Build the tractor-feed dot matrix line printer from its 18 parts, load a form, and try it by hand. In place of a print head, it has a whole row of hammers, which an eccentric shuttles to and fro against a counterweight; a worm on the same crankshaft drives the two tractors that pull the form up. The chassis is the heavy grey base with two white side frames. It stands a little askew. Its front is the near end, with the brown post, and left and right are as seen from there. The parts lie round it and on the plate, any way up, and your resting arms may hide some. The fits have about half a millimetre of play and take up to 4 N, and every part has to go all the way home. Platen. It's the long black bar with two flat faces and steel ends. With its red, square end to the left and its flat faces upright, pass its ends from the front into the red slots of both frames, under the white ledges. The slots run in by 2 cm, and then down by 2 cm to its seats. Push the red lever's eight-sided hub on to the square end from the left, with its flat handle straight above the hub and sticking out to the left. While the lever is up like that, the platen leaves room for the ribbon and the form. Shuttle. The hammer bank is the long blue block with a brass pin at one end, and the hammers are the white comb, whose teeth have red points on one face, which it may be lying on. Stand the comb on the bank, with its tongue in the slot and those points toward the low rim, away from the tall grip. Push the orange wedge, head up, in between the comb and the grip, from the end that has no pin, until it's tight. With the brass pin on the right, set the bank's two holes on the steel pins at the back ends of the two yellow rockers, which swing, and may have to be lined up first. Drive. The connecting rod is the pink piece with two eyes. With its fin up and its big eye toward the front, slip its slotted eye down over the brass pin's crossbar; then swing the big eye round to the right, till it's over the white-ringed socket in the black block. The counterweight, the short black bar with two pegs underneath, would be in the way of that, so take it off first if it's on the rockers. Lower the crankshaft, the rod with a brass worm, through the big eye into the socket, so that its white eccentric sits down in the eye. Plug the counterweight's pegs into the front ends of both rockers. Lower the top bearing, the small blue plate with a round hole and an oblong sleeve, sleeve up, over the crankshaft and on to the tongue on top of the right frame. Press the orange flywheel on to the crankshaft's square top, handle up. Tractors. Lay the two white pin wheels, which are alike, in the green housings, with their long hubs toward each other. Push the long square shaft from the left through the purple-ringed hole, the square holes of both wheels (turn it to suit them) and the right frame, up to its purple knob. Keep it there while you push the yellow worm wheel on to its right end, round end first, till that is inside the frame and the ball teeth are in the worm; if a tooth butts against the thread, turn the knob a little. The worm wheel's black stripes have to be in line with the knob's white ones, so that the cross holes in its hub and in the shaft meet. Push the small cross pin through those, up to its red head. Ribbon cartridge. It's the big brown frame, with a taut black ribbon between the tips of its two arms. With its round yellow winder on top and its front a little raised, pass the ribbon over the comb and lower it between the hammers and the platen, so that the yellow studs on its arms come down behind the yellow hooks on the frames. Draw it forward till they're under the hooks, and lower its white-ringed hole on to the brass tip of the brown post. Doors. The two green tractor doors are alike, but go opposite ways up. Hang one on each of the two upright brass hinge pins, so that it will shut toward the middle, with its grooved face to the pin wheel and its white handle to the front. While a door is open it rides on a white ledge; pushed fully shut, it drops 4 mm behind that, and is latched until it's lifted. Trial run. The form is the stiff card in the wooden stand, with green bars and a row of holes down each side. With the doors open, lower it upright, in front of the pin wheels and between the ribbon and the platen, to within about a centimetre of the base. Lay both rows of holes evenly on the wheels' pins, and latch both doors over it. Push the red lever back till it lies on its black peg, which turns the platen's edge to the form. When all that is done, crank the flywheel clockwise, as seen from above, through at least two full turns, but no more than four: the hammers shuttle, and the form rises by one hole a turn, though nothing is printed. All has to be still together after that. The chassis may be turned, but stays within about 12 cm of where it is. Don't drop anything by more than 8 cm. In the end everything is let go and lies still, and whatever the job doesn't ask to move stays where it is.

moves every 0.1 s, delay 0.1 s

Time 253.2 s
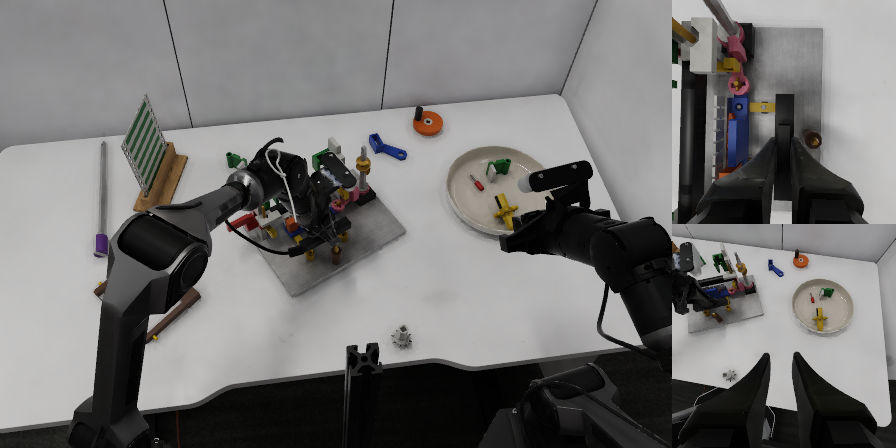C555 R563690383477572566595503531019 L495745415527595517556499417010

L503504497
L502503496
L501503496
L501502497
hold
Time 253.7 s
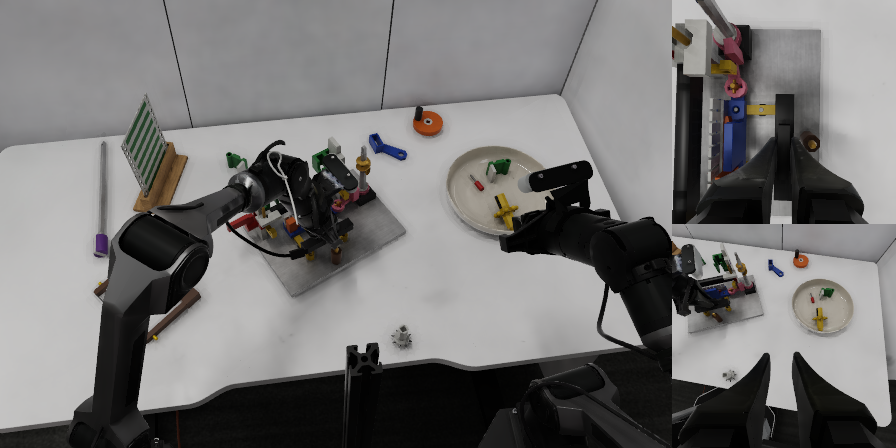C555 R563690383477572566595503531019 L496745415528594518555500417010

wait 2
L498501502
L497501504499499500491
L497501504
L497500503
L497501502
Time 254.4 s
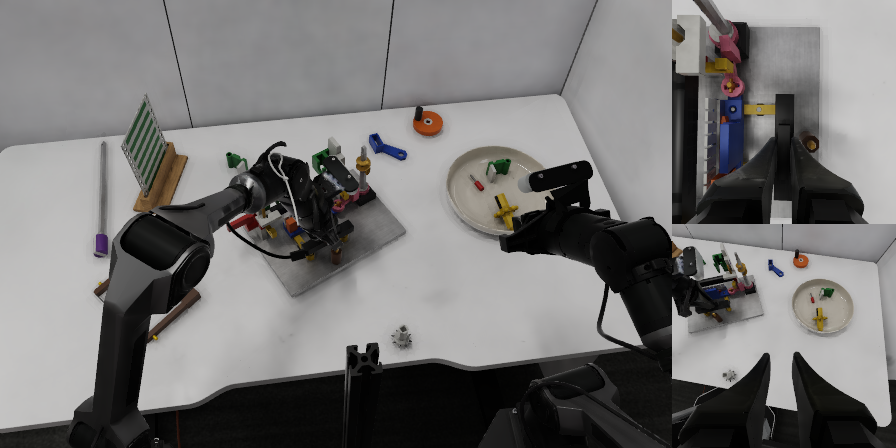C555 R563690383477572566595503531019 L496746414528595517555499416010

L497502502
L497503502
L497505502
L497506502
L497506502
L497505502
L497504501
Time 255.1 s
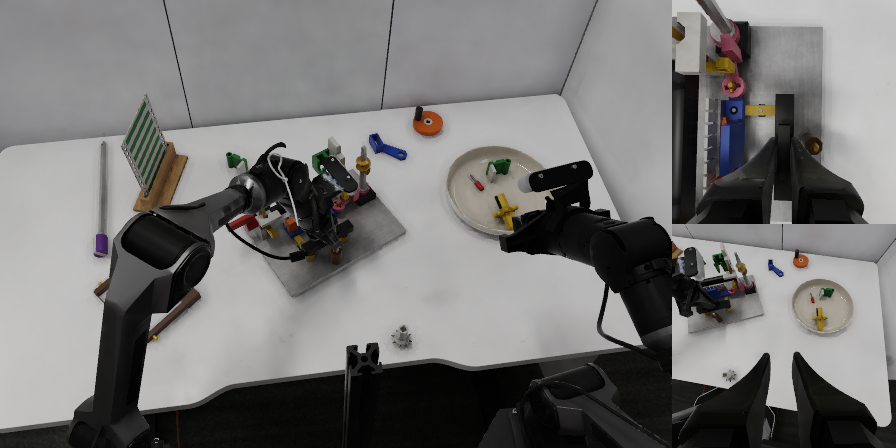C555 R563690383477572566595503531019 L496747415528594518555499417010

L497503500
L497502500
L497502500
L498502500
L498502500
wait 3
